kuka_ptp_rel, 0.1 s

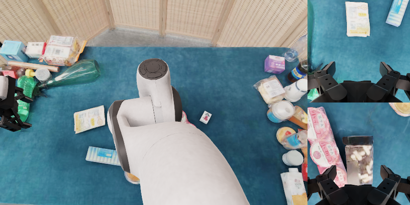R joints 59 22 -31 -125 18 143 126, 490 16 99, 0 0 -100, -42 91 0, 85. L joints -22 0 51 -139 -20 133 72, 426 447 173, 7 -24 -97, -96 -29 0, 85. Camera 229 -21 845, 39 6 -92, 11 -99 -2

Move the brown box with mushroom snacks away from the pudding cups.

R: PTP_REL {A1 0.01, A2 -0.06, A3 -0.01, A4 0.00, A5 -0.02, A6 -0.02, A7 0.01}
R: GRIP(84.6)
L: PTP_REL {A1 0.00, A2 0.09, A3 -0.02, A4 0.17, A5 -0.10, A6 -0.12, A7 0.12}
